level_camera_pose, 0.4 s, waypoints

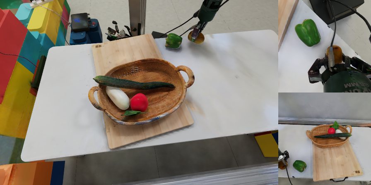R 322 507 606, 0 100 -1, 62 1 79, 58. Camera 555, 0 89 45, 100 -1 0
R581627401500600499562501579058

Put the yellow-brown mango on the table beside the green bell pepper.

R581632402500600500562500579017
